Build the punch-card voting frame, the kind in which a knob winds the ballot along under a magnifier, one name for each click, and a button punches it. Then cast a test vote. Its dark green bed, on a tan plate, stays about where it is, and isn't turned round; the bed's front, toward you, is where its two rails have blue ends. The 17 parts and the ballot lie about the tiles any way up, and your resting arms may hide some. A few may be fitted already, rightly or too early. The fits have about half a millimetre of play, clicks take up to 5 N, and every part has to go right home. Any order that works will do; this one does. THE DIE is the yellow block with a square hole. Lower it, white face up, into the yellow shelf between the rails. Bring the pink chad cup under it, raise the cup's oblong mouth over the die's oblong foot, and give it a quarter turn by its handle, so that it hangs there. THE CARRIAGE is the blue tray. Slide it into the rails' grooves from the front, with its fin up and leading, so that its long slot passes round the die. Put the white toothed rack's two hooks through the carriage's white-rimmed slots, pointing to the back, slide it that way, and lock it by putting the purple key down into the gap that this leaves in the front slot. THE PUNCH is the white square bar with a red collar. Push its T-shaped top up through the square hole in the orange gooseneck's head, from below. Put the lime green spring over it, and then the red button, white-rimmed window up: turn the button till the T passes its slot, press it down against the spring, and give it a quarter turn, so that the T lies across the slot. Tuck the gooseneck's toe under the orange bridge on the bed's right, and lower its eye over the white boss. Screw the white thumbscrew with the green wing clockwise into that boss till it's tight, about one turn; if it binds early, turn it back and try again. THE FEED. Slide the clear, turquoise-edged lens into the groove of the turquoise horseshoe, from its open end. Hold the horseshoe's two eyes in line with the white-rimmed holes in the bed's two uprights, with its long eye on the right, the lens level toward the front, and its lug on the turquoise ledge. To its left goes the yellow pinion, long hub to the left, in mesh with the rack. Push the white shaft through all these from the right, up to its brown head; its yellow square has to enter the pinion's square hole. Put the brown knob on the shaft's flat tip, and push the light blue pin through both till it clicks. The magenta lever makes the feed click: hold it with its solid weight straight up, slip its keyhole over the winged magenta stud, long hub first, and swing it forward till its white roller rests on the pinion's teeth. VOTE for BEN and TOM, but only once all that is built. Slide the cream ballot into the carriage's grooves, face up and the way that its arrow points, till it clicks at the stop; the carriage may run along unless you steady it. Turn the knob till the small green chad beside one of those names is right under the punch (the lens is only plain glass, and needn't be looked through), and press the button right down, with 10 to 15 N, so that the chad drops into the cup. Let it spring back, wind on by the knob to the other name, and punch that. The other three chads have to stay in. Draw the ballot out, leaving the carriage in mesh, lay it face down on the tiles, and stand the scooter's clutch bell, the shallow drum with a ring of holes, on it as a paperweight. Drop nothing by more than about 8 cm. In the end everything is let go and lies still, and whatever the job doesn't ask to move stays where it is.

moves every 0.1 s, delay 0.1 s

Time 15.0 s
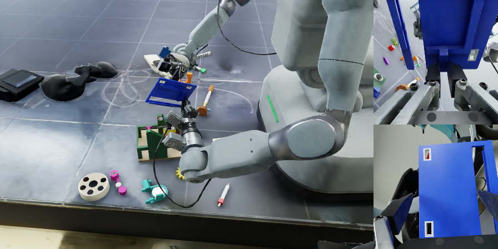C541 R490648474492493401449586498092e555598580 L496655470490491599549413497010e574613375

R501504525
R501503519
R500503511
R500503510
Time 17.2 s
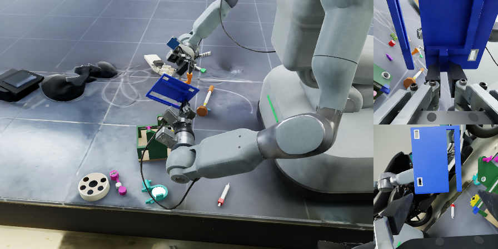C541 R498661497496507400433574508092e560591588 L498656468507500600563423495010e565609372

R521530511507498507500 L501504497495507508491e480489494
R513519507505499504500 L500503498497504505491e484490494
R512520507505500504500 L501506498496505505491
R517524508505499507500 L503507499495507507491
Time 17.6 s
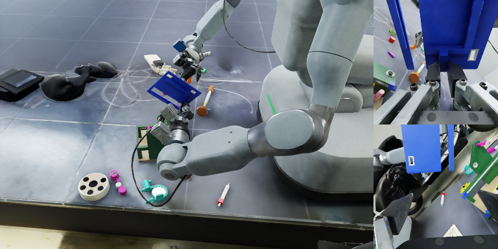C541 R504670501497515401426566512092e562591589 L499657467516507599570429494010e559606371

R523530509506498506500 L500504498496507509491
R513520506505499503500 L500503499498505505491
R512519505505499504500 L501505500497505505491e486491497
R516524507506499508500 L503507500495506507491e484489496
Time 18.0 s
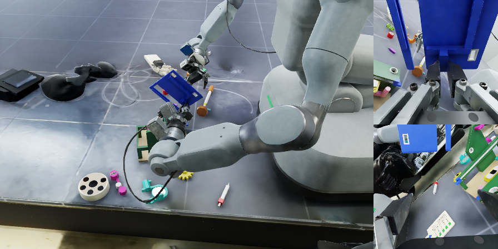C541 R509678503497521402421560515092e564592589 L499658467522512597575434491010e555604371

R523530509507498508500 L502506498494507509491
R515520507505499504500 L502503500497505506491
R512519506507499506500 L502504501497507507491
R516525507510498511500 L505509501494510510491
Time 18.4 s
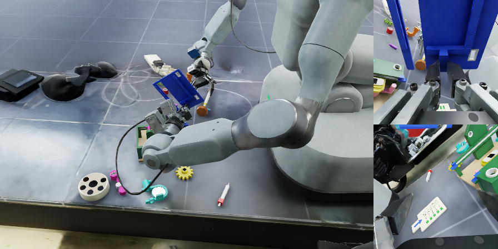C541 R516690507496532405414547520092e566591590 L501661466531523592581444486010e549600370

R516517504506498507500 L500504502496506508491e485488498
R510507500504498505500 L501504502496507509491e484487497
R503505500505499507500 L506511499493511512491
R503502500503499504500 L505509502493512513491
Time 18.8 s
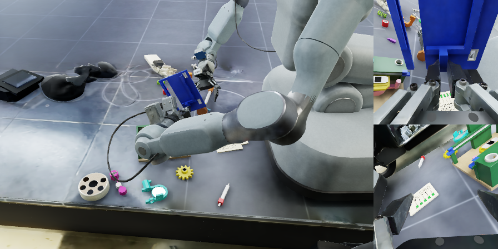C541 R519695509494539408410537521092e568590592 L501663466537534586586453481010e544596370

R503499498 L505508504493512513491
L505509505493512513491
L505509506494513514491e482486502
L505509506494513514491e482485501
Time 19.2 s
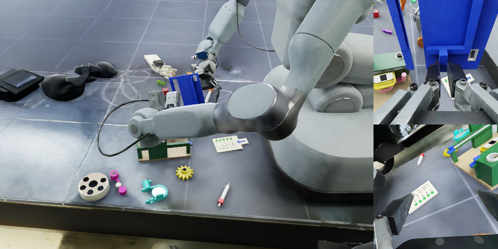C541 R520695508495539408409537520092e568589593 L504668467544552573590469468010e538592370

L506510504493513513491
L506510505493512513491
L506510506494512513491
L506510506494513513491
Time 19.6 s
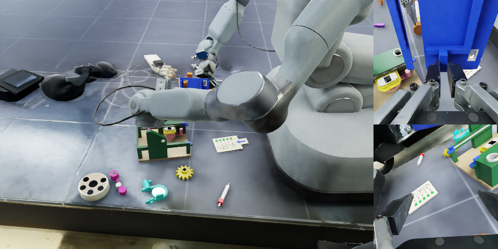C541 R520695508495539408409537521092e568589593 L505673468544566560588481457010e534588371

L506510506494513513491
Re504503499 L506509507494512513491
Re504503499 L506510506494512513491e489491505
L507510507494513513491e488492506
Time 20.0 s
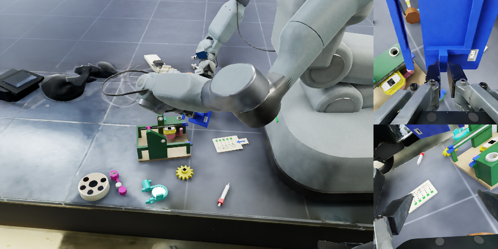C541 R520695509495539408409536521092e569589593 L507678470539582543581493441010e529585373

L506510505493513514491
L506509506493512513491
L506509507494512513491
L505509507494513513491
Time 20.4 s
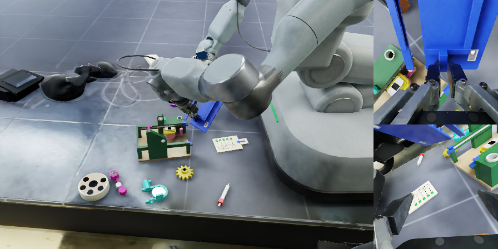C541 R520694508495539408409536521092e569589593 L509682471529591529571500430010e526583376

L506510505494513513491
L504509506494513513491
L505509505493512512491
L504508505494512513491
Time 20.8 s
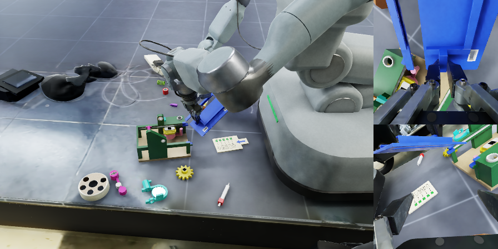C541 R520694508495539408409536521092e569589593 L509686472515598515557504418010e522582381

L504509503494513513491
L504509503493513513491
L503508504493513513491
L502508503493513512491
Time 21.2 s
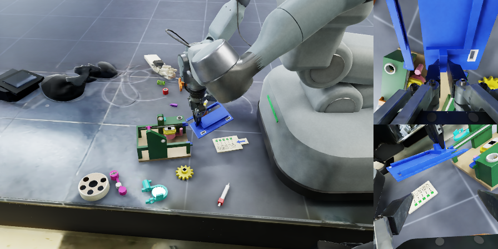C541 R520695508495539408409536521092e569589593 L510690473496600503540505409010e518582388

L501509502493512512491e496506519
L500508502494512513491e498507518
L503509501494511511491
L504506501496508507491
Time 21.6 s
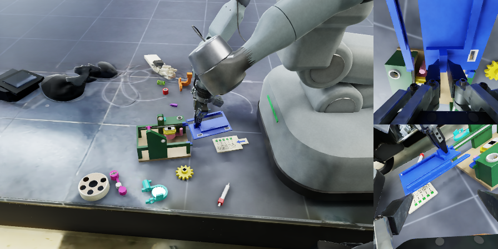C541 R520695508495539408409536521092e569589593 L509693473477597495523501403010e516583396

L501505501498505504491
L497506500498503503491
L496507501498503504491
L497505500499502503491e505509501
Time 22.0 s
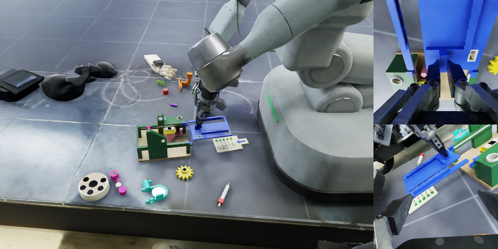C541 R520695508495539408409536521092e569589593 L509695473472596494518499402010e516584399

L500503499e506508498
hold
L498500502
hold
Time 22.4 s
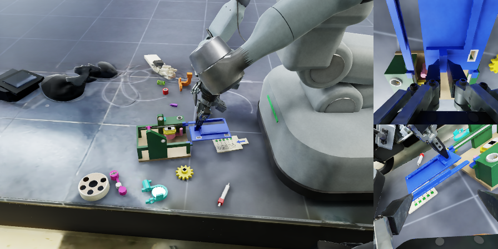C541 R520695508495539408409536521092e569589593 L509696473472596494518499402010e516585399

hold
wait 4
L501501499500500499491
L502502498
L500503497
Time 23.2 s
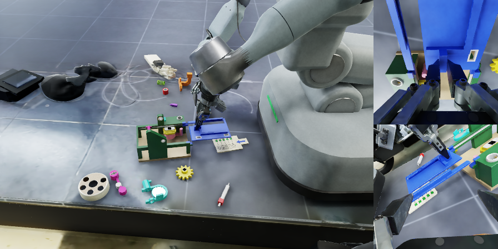C541 R520695508495539408409536521092e569589593 L509696473472596494517499402010e517585399

L499503497
L499503497
L499503498
L499503498e505506497
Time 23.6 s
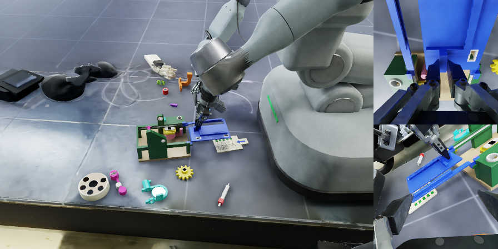C541 R520695508495539408409536521092e569589593 L508697473472596494517499402010e517586398

L499503498e505506496
L498502497
L495500497
L494500498
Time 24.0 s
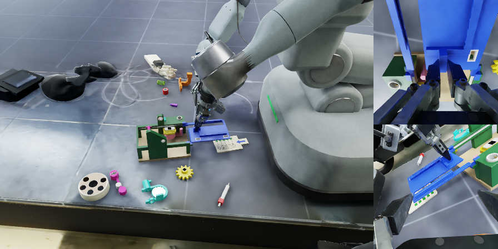C541 R520695508495539408409536521092e569589593 L508698473473596494517499401010e518587398

L493500498
L492500497
L491500497
L496500497e503503496
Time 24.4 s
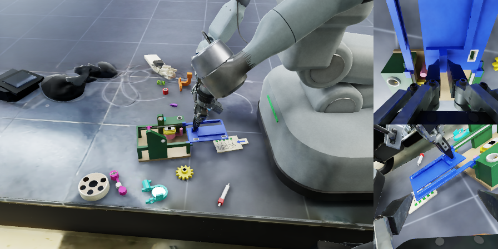C541 R520695508495539408409536521092e569589593 L506698472473596494517499401010e518587398

L498500498e503503497
hold
hold
hold
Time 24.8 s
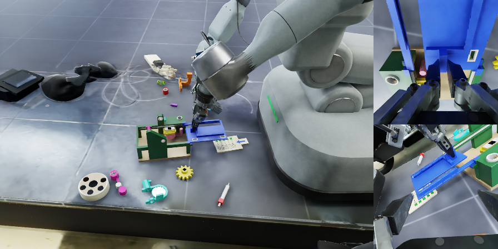C541 R520695508495539408409536521092e569589593 L505698472472596494517499402010e518587397

L493501498
L487501497
L482500496
L477500496
L478500497
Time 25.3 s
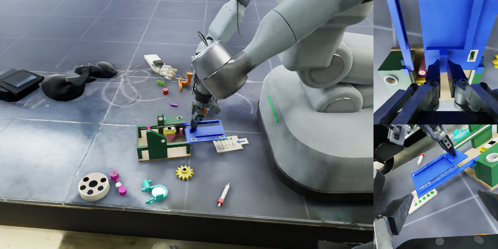C541 R520695508495539408409536521092e569589593 L501698471474596494517499401010e518586397

L485500497
L487500498e503503497
L486500498e503504497
L490500498
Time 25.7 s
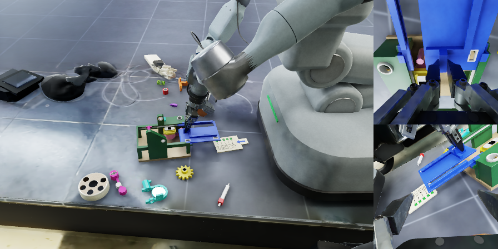C541 R520695508495539408409536521092e569589593 L497698471473596494517499402010e518586396

L491500498
L491500498
L489500498
L489500498
